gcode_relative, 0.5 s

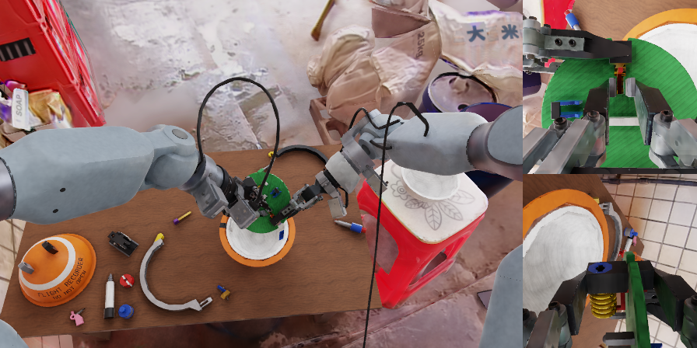R 412 -33 625, -38 79 -49, -39 34 86, 53. L 423 -2 654, 2 -55 -83, -44 75 -50, 19. Camera 103 31 1381, 50 -4 -87, -8 -100 0

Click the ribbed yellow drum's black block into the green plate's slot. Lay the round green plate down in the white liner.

T1 G91 G1 X8.7 Y6.5 Z1.4 A0.0 B0.0 C0.0 S12.0
T2 G91 G1 X-0.3 Y0.5 Z-0.2 A0.0 B0.0 C0.0 S0.0
